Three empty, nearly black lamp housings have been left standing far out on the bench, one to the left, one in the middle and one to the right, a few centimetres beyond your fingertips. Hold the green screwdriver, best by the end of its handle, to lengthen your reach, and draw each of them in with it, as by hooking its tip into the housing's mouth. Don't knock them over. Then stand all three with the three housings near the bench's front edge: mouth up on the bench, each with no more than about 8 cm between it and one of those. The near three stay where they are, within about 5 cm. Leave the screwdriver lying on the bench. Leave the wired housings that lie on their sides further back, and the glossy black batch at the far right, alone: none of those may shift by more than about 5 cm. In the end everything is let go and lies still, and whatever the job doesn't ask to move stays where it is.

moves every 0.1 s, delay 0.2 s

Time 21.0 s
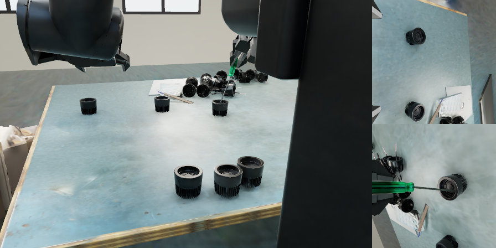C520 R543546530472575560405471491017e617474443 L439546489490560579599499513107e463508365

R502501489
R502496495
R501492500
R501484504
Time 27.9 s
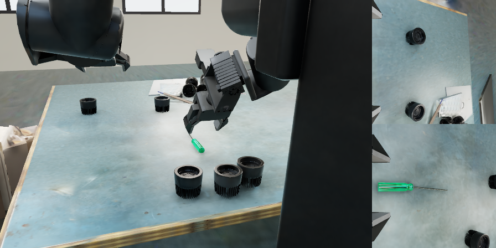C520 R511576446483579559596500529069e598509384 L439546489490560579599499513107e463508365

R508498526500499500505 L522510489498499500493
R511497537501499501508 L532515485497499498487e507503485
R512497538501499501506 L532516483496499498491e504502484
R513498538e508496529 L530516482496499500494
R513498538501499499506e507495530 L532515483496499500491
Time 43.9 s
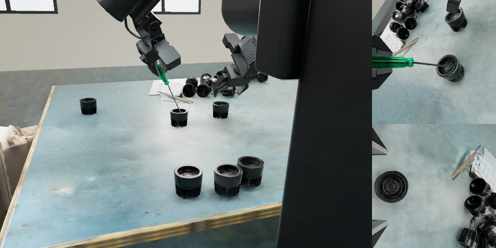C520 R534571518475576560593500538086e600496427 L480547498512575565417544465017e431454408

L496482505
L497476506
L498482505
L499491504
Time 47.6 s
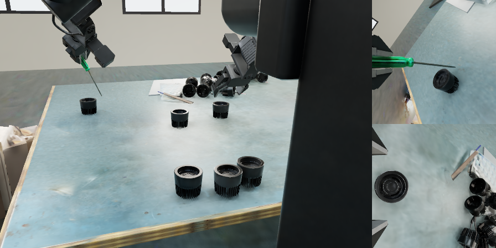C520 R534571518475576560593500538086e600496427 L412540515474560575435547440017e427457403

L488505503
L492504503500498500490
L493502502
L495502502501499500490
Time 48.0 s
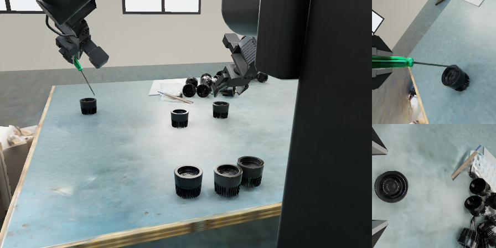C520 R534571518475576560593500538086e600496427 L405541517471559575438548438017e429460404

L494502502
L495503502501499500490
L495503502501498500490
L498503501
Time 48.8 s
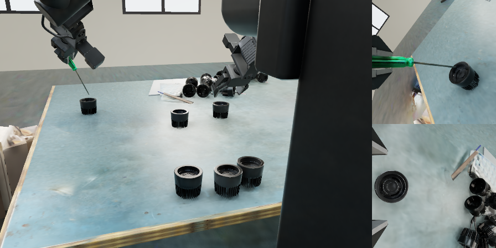C520 R534571518475576560593500538086e600496427 L401541518468557575440549437017e432462406

L502502500
L502501500
hold
hold
hold
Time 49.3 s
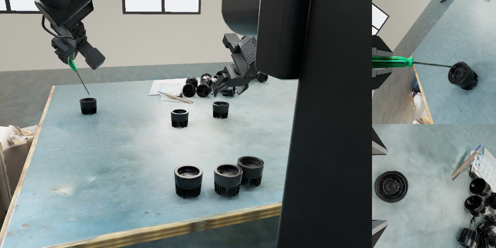C520 R534571518475576560593500538086e600496427 L401541518468557575440549437017e432463406

hold
L500508500
L500516500
L502519499
L502517498
L503509498
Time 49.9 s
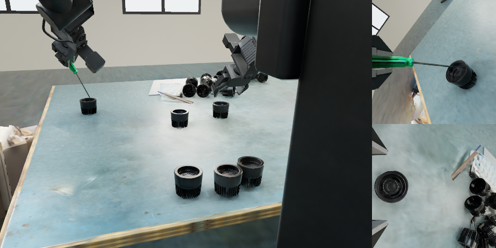C520 R534571518475576560593500538086e600496427 L401544519468557576440549437017e434465407

L505504498
L505500498499501501490
L502498498
L502497499
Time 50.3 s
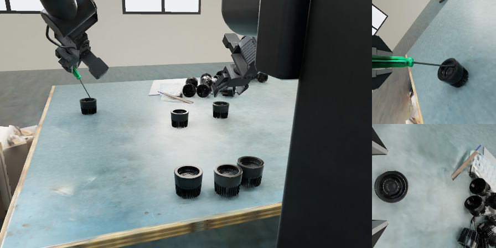C520 R534571518475576560593500538086e600496427 L404549518469558575439549437017e437467407

L503497499500501500490
L505497498
L505496498499502499490
L507497498498502499490
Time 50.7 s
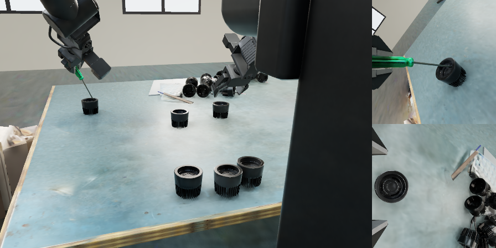C520 R534571518475576560593500538086e600496427 L406549517469558575439548438017e435466406

L507496497498502499490
L510496496498503499490
L509496495498503499490
L509496494498502499490
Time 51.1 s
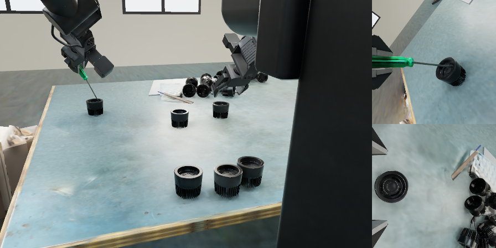C520 R534571518475576560593500538086e600496427 L410548516473561575438548438017e432464405

L509497493498502499490
L509496493498503499490
L507496493498503499490
L507496492498502499490
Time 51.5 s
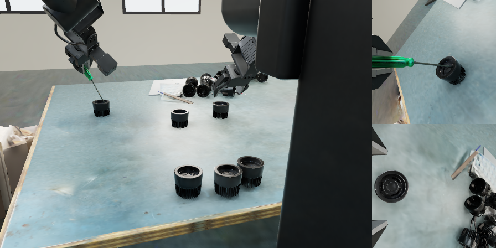C520 R534571518475576560593500538086e600496427 L415548513477564574436547439017e429461403

L508497491498502499490
L507498493
L504497494498501499490
L502498495
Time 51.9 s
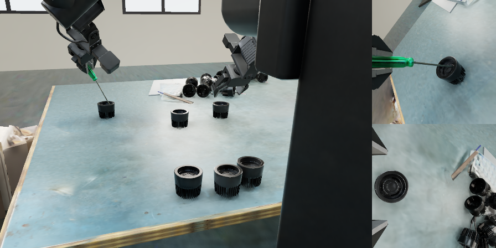C520 R534571518475576560593500538086e600496427 L420547510481566572435547440017e425459401

L500497497
L496501501
L492504505502499501490
L496503503501500501490
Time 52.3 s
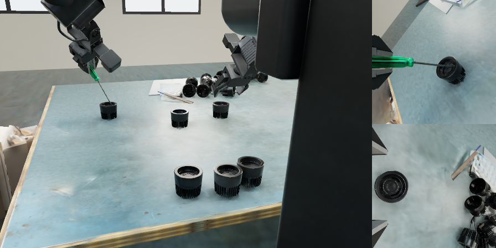C520 R534571518475576560593500538086e600496427 L421547508482568571435546440017e424458400

L503503496
L504500495499501500490
L501499496
L500498496499500500490
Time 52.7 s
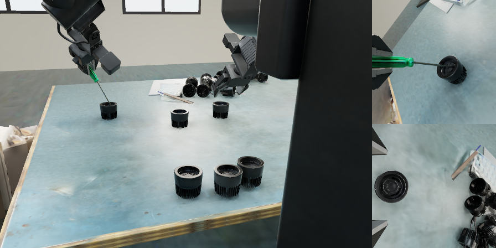C520 R534571518475576560593500538086e600496427 L421548508482567572435547440017e425459400

L501498495498501500490
L503498494
L503497493499501499490
L505498491498501499490
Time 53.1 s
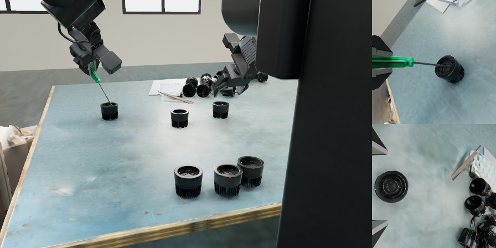C520 R534571518475576560593500538086e600496427 L423548507484569571434546440017e424458399

L504498490497501499490
L506498489498502499490
L504497488498502499490
L504498487497501499490
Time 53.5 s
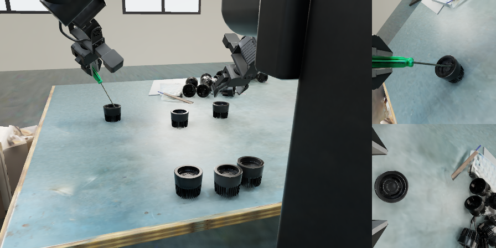C520 R534571518475576560593500538086e600496427 L426548503486571569434545440017e421456397

L504497488497501499490
L505498488
L504498487498501500490e493499489
L505498486
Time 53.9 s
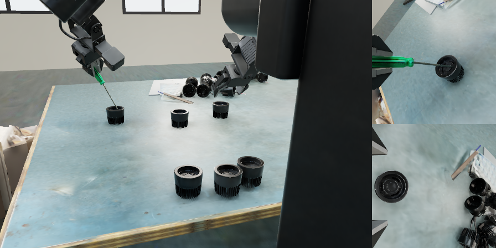C520 R534571518475576560593500538086e600496427 L428548498489574567433544440017e419454394

L506499486
L506500488
L504500490
L500496495
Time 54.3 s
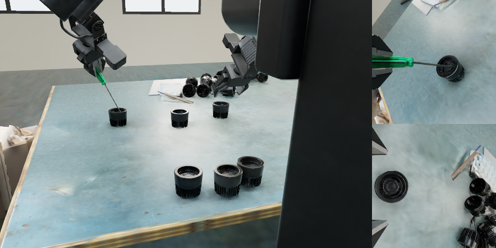C520 R534571518475576560593500538086e600496427 L431547493490575566433543440017e416454391

L497492499
L495483502
L496477504
L496483504
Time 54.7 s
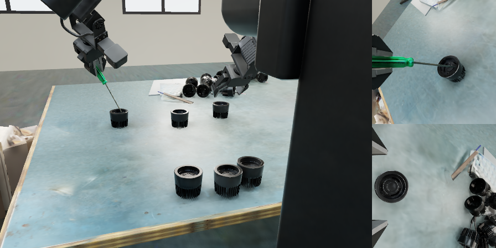C520 R534571518475576560593500538086e600496427 L432545491490575565433543440017e415453389

L497492503
L498498500
L499498500
L498498500
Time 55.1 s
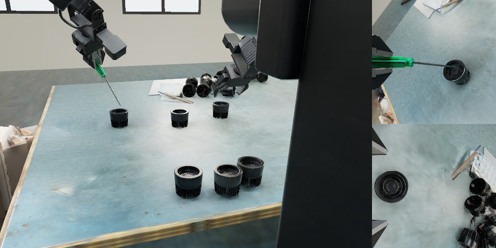C520 R534571518475576560593500538086e600496427 L431540492489575565433543440017e414451389

L498498500
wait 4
L504503488501497498490
L507505477503494496490
L511510466503492494490
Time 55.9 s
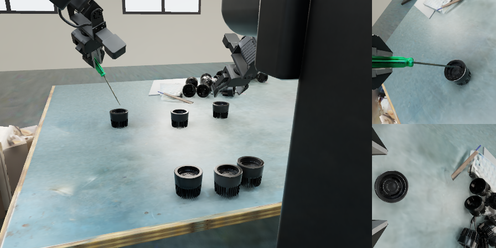C520 R534571518475576560593500538086e600496427 L431540492489574566434544439017e413451387

L512511463503491493490
L511511466503493494490
L511510467503493494490
L512510465504491494490
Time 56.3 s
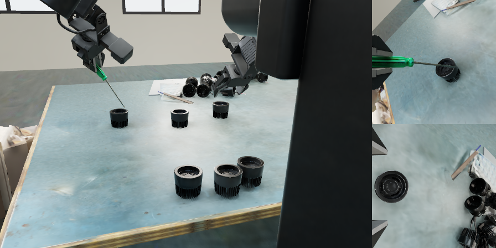C520 R534571518475576560593500538086e600496427 L434542480487572568445552435017e410454380

L512510467503492494490
L513512465502493494490
L512510465504492494490
L511510471502494495490
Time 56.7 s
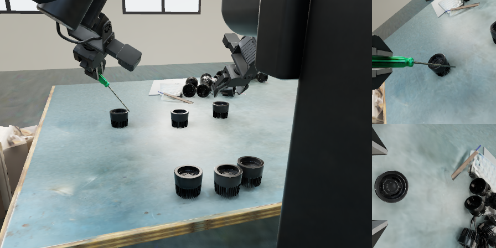C520 R534571518475576560593500538086e600496427 L438544468484569571457560432017e409458373

L506507484504481480490
L501502496509467465490
L502500499511463461490
L501501498511462461490
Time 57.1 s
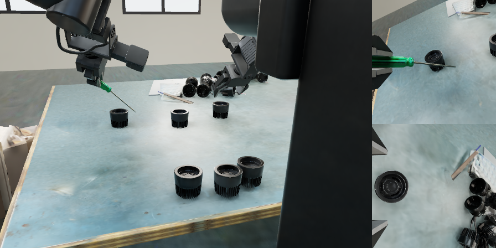C520 R534571518475576560593500538086e600496427 L440547460483568572488571430017e410463367

L500502497510461459490
L500502497510461458490e514529467
L497502497510460459490e517529466
L497506494509461460490
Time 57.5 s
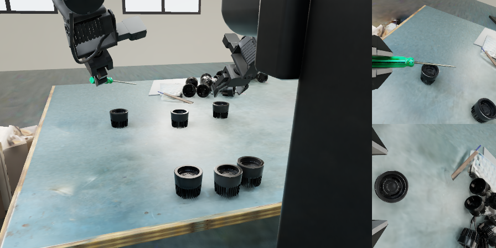C520 R534571518475576560593500538086e600496427 L441546460484567572561564454017e413471358

L499521489504473474490
L501534484499484487490
L506534484497491492490
L505532486498492492490
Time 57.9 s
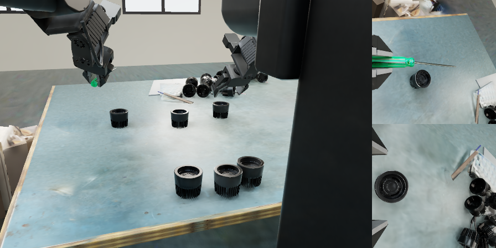C520 R534571518475576560593500538086e600496427 L440549459482568571595530496017e419480348

L504534485498490491490
L505536483497490491490
L506535484498490491490
L505536484498489491490
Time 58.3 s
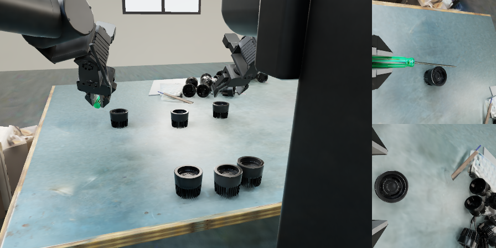C520 R534571518475576560593500538086e600496427 L442562453482572567598518508017e424486345

L506535483497490491490
L506535485497491492490
L505536487498492492490
L505532488498493493490e520515496
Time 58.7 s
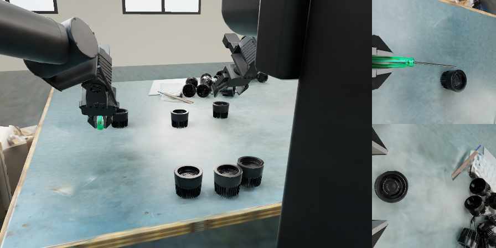C520 R534571518475576560593500538086e600496427 L443575448481576562598507521017e430492342

L503526492499496497490e517512498
L502522496
L502517497
L502511499
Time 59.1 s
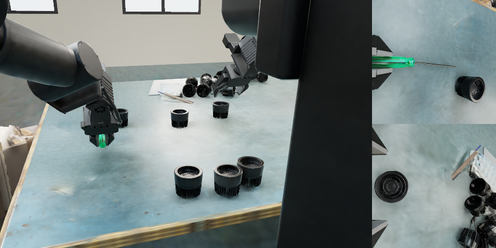C520 R534571518475576560593500538086e600496427 L444586445482578560596501528017e436496342

L502505501500500499514
L501503500500500500514
L501501500500500500526
L502501500500500500518
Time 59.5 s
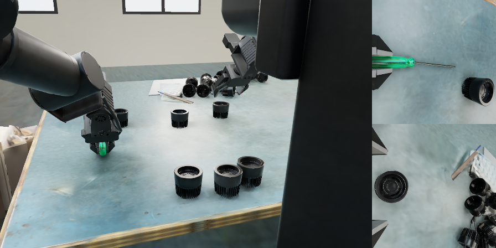C520 R534571518475576560593500538086e600496427 L444590444482578560596500528022e438497342

L503487496499500500537
L504473492499500500529
L502465488500500500519
L502466486500500500505
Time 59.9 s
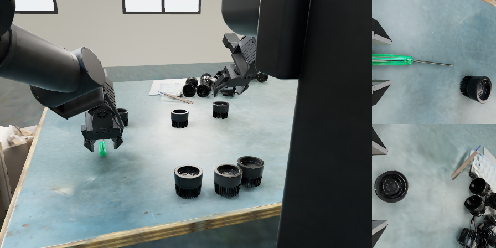C520 R534571518475576560593500538086e600496427 L445586444482578560596500528058e437496341

L502481490
L500495495
L500502496
L499501497
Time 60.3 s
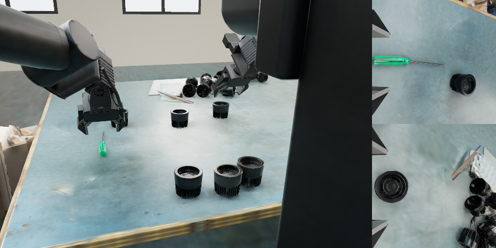C520 R534571518475576560593500538086e600496427 L446575441482578560596500528070e432492336

L499501498
hold
hold
hold
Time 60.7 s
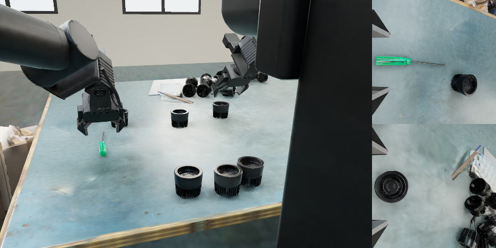C520 R534571518475576560593500538086e600496427 L446575441482578560596500528070e432491336

R497509505499500499500
R495518509
R494512506
R495510505499500500494
R495512507499500500494
R494512507499500500495
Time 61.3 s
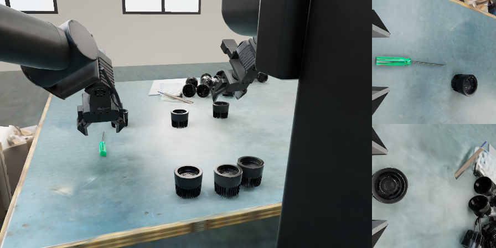C520 R534576520476577559593500538086e595495429 L446575440482578560596500528070e432491336

R495509505
R497504503
R497504502
R496505503
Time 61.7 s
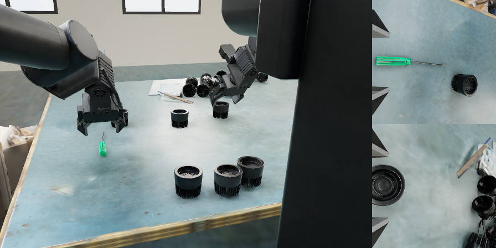C520 R533581523477578558593500537081e589494431 L446575440482578560596500528070e432491336

R496506503499500499500
R496506503
R495505504
R496503502
